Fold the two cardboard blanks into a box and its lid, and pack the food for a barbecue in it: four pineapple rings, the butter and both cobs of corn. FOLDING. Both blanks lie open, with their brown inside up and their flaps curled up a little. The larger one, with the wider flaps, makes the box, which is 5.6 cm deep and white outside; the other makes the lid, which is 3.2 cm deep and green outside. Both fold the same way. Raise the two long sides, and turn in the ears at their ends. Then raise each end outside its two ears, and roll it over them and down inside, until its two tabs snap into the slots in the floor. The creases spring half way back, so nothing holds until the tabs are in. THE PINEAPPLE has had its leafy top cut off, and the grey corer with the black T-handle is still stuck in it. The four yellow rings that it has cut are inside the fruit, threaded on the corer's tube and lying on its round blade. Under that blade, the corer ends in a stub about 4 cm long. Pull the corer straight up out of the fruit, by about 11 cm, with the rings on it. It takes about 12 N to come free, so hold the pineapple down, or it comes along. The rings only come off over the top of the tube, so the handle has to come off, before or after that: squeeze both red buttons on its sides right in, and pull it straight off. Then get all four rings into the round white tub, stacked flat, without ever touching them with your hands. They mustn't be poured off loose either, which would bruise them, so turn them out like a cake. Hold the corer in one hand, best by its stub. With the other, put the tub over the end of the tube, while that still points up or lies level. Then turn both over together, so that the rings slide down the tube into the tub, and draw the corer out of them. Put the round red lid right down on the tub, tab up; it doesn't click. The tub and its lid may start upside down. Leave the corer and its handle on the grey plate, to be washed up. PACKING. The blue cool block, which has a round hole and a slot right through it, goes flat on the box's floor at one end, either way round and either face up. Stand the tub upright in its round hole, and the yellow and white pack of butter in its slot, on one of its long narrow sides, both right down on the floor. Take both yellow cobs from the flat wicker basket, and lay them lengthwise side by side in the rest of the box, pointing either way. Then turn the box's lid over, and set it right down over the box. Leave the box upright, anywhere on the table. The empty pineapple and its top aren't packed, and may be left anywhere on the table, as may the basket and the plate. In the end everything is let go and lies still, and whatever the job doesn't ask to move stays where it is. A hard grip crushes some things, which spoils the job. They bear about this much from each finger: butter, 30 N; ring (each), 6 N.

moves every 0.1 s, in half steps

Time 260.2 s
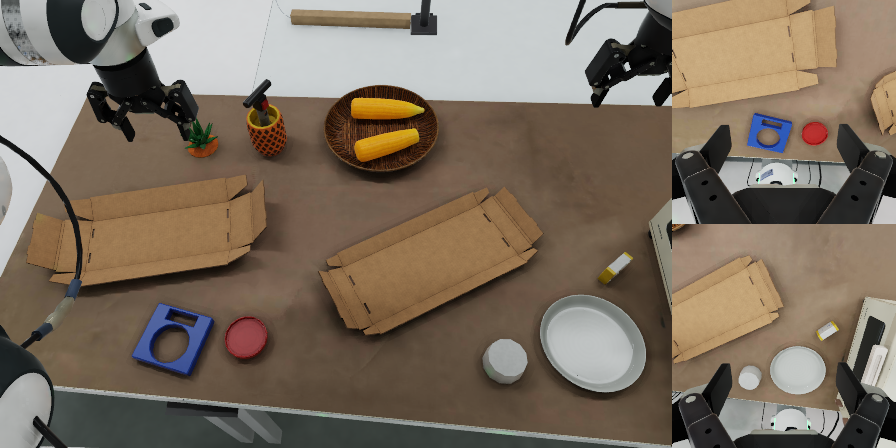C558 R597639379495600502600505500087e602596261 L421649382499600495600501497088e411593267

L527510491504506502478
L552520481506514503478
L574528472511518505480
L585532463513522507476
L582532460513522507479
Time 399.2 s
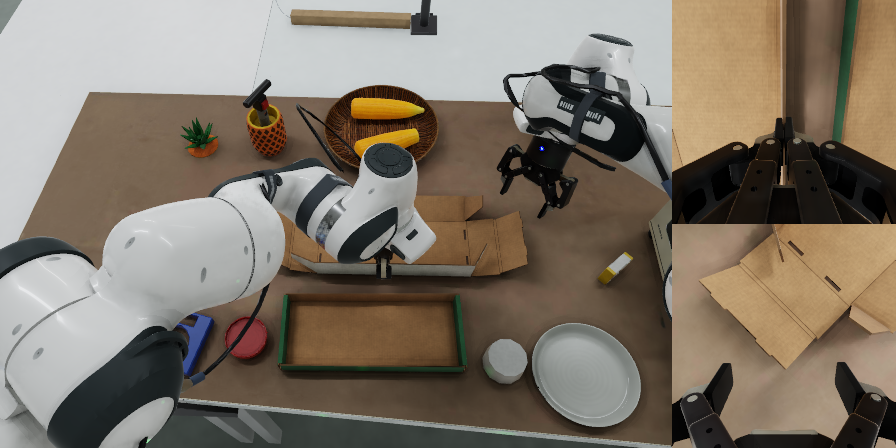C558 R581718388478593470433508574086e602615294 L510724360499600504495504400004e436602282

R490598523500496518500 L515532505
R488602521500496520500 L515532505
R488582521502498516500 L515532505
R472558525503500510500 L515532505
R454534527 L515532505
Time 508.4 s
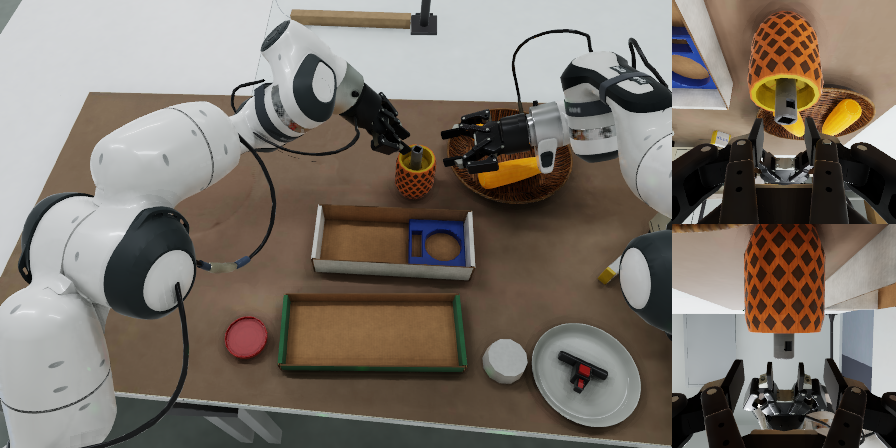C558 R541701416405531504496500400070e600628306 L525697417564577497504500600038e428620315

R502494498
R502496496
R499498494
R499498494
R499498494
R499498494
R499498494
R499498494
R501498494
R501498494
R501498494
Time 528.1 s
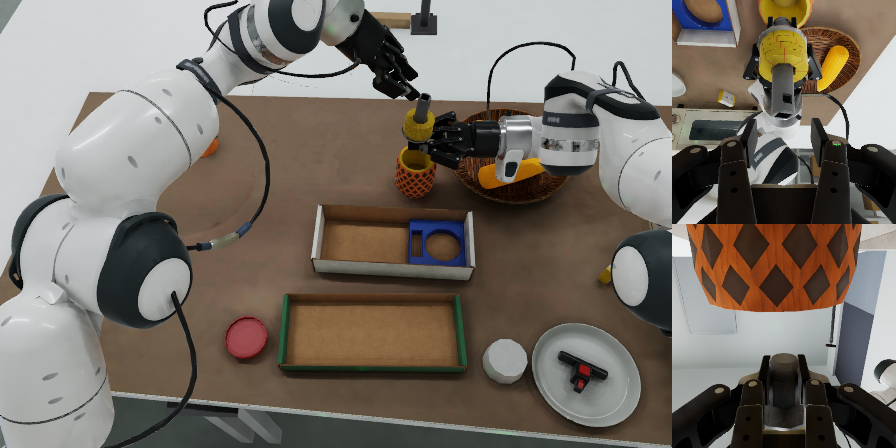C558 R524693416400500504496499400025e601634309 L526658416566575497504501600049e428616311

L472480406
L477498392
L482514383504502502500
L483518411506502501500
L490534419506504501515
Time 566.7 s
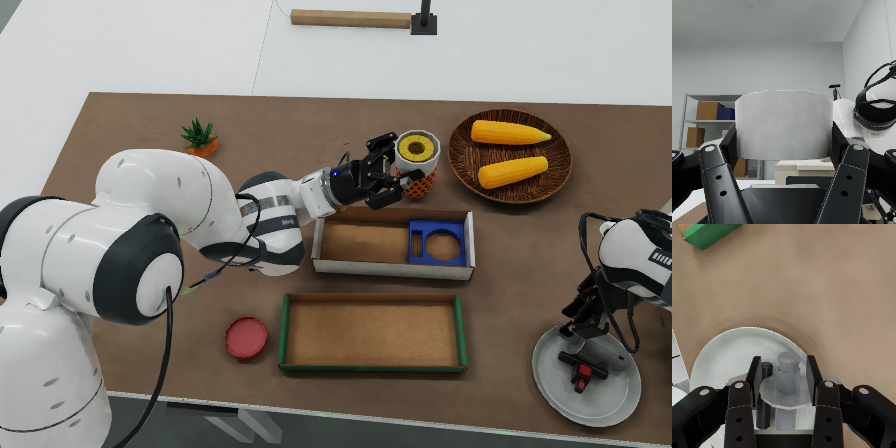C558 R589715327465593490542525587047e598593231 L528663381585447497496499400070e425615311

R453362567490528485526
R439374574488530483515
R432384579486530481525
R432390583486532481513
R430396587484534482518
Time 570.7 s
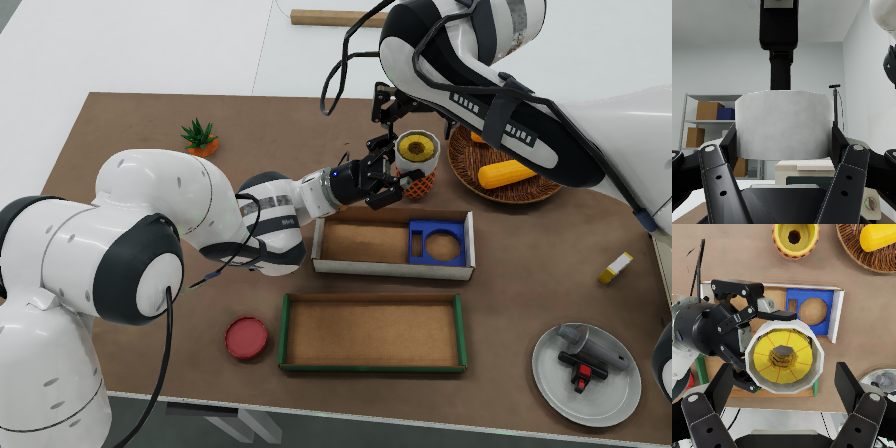C558 R523655382500600500600500495086e586607283 L528663381585447497496499400070e425615311

R502494496
R502496496
R504498498
R504500498
R504500498
R504500498
R504500498
R504500498
R504500496
R502500496
R502502496
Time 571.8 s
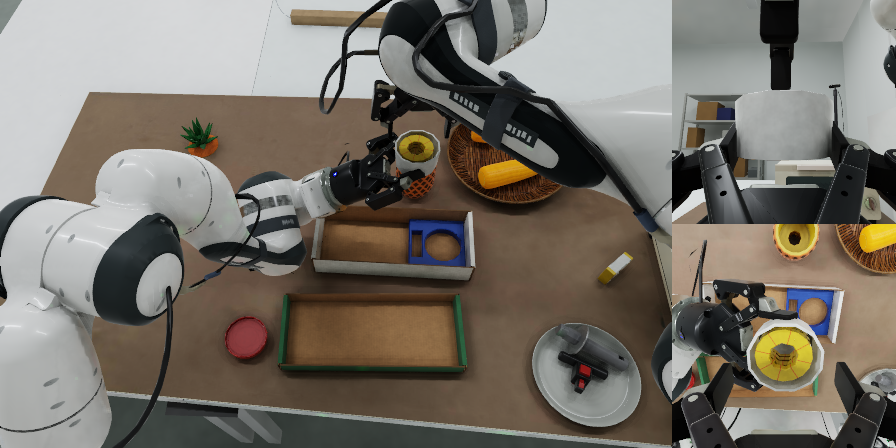C558 R523654382500600500600500495086e586607283 L528663381585447497496499400070e425615311

R502502496
R502504498
R502504498
hold
hold
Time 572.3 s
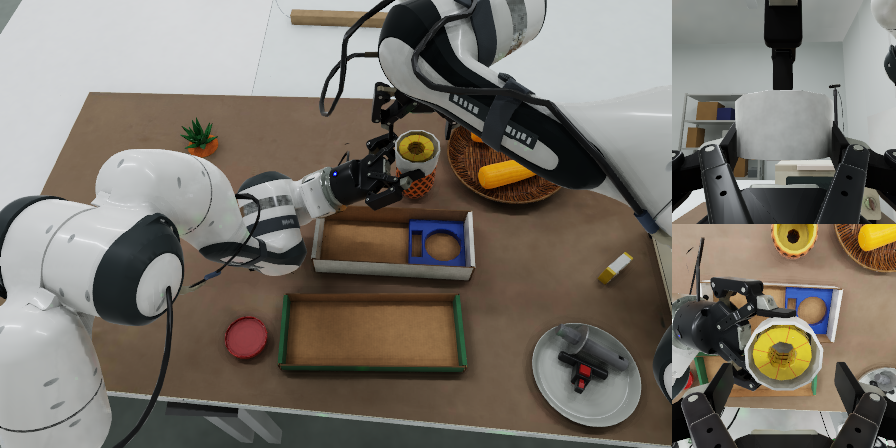C558 R524654381501600500600499495086e586607282 L528663381585447497496499400070e425615311

hold
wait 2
R498512502
R498524504
R498530504
R498526504
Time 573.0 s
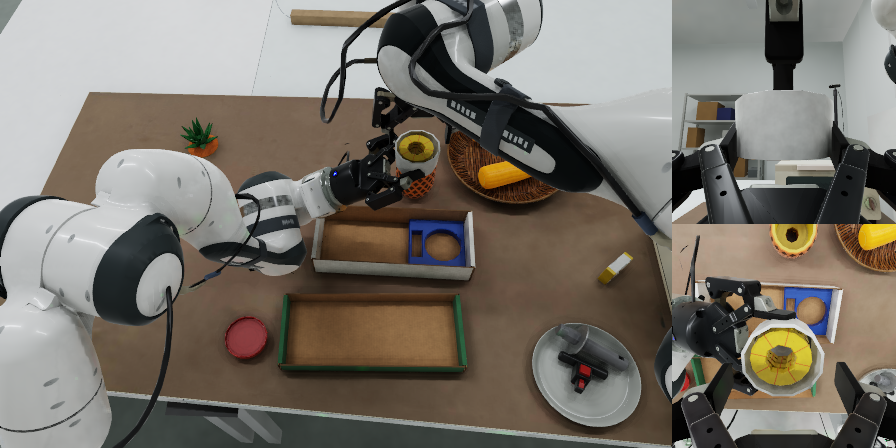C558 R524657381501600500600499495086e586607282 L528663381585447497496499400070e425615311

R498522504
R498518502
R496516502
R496518502
R494518503
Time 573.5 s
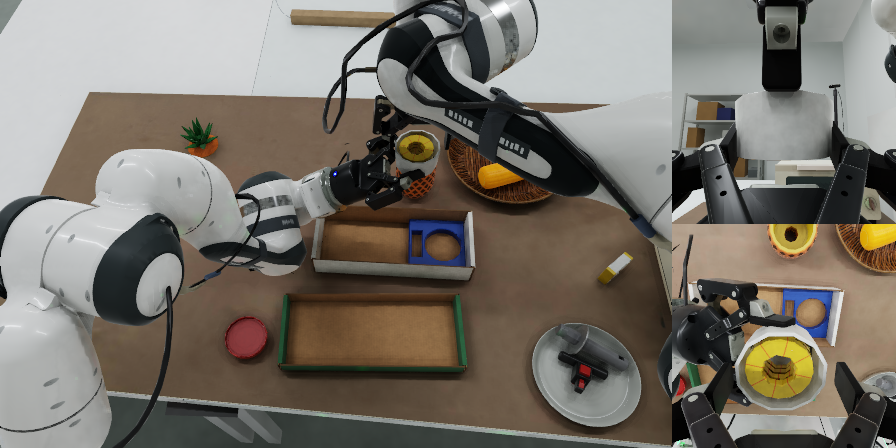C558 R524661381502600500600498496086e587606282 L528663381585447497496499400070e425615311

R494516503
R494510501
R494504501
R494500501
R494498501
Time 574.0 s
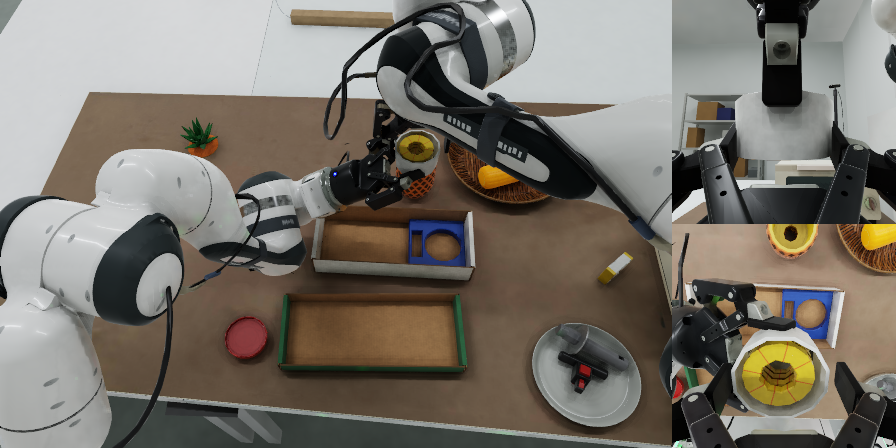C558 R524663381502600500600498496086e587606281 L528663381585447497496499400070e425615311

R494498503
R494500501
R494500499
R496500498
hold
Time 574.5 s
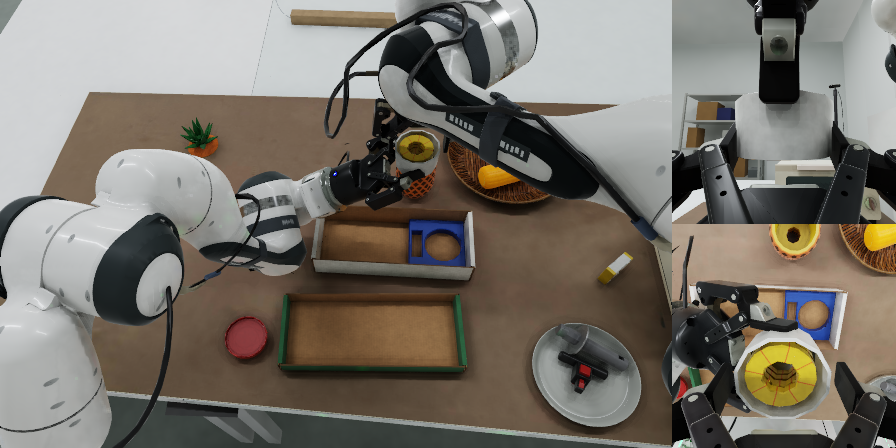C558 R524663381501600501600499495086e587606281 L528663381585447497496499400070e425615311

hold
R498500500500500500460
R498500500500500500460
R498500500500500500460
R500500500500500500460
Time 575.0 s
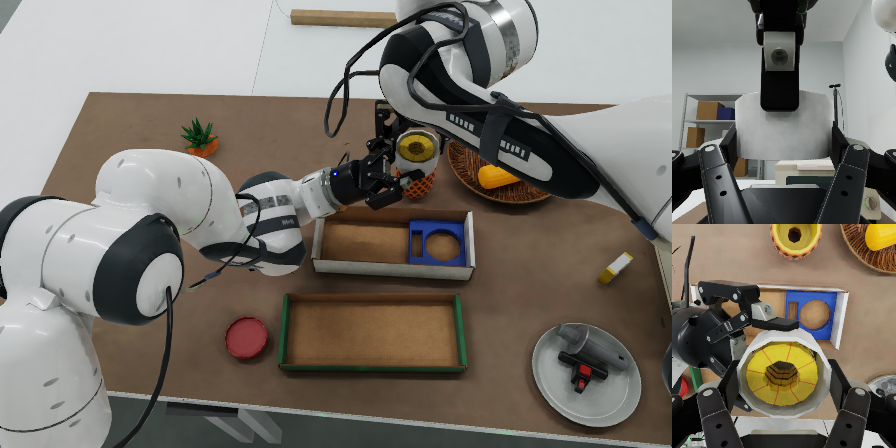C558 R524663381500600501600500495073e587606281 L528663381585447497496499400070e425615311

R500500500500500500460
R500500500500500500460
hold
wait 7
R500494500 L500500500500500500517
R500486500 L500500498500500500517
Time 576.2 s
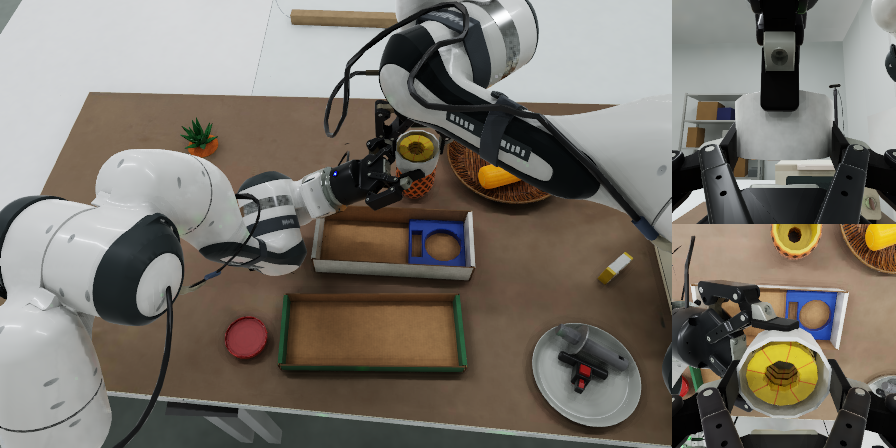C558 R524663381500600501600500495073e588606281 L528663381585447497496499400073e425615311

R500486500 L500500500500500500517
R500486500 L500500498500500500512
R500486500 L474518501
R502488500 L448534501
R502490500 L424550502
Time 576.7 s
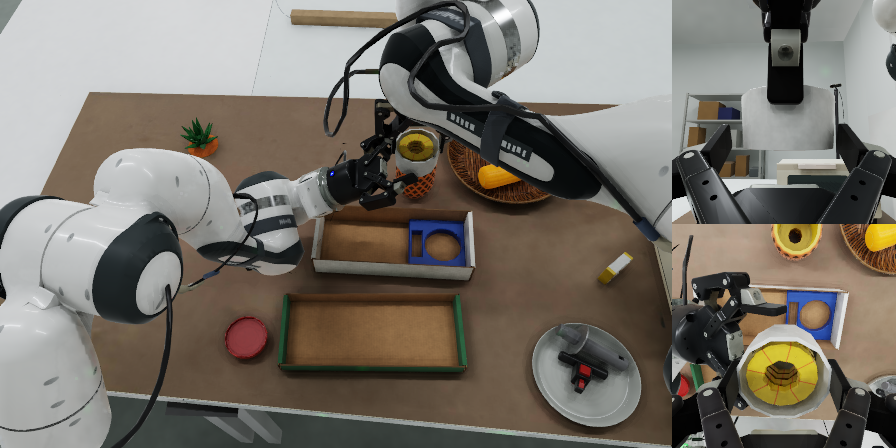C558 R523662381500600501600500495073e588606280 L525664382585447497496499400087e424615311

R502492500 L431546497
R502494500 L436554498501502514485
L442560500501502528485
L452558501502502542469
R496504502 L460556502501500552483
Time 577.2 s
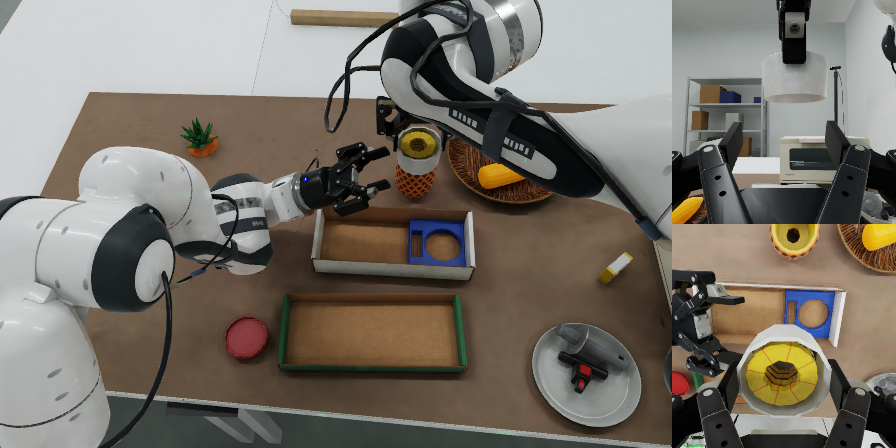C558 R524660381500600501600500495073e588606280 L514675385591458497496500400064e421616312

R496504502 L468546499500502558469
R496504502 L472542497500502560485
R502522500498516500490 L469540491500500560476
R510540497498532500490 L467544487498500561490
R516556494500548500490 L464548480498500561485
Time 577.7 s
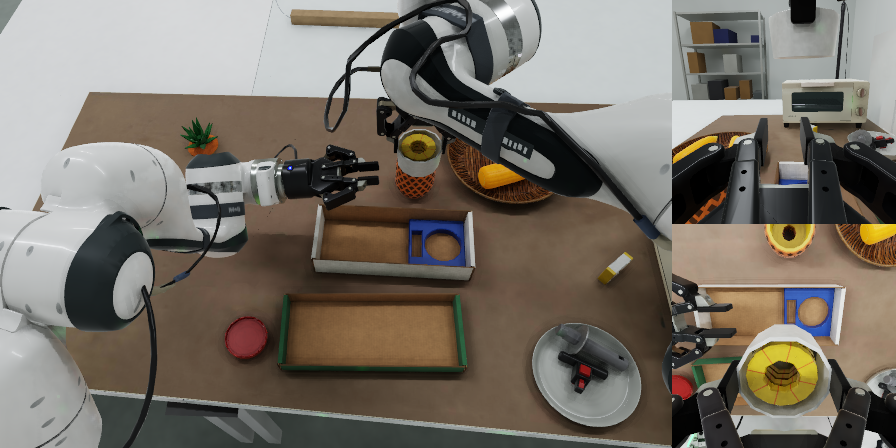C558 R525663381501600499599499488073e588606281 L508683387600492496496501400030e419608304

R519566492500556500490 L459550474498500559494
R521570492502560500490 L453550469498500559494
R527568487504562500490 L448548465498498559500
R529564485506562499490 L444548461498498559500
R532562481506564499490 L441546458498498559500
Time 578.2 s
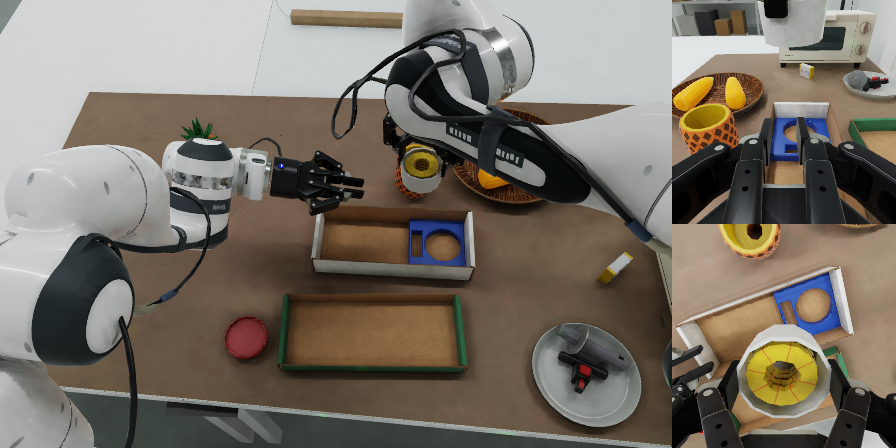C558 R527674381501600497591498458073e588606281 L501692385597524496495501400024e418602295

R534560478506564499490 L437546452498498559500
R534558476506564499490 L432546447498498559500
R534560476506564499490 L428546441500498558500
R534560476506564499490 L423546435500496556500
R534560476506562499490 L421544430500496556500
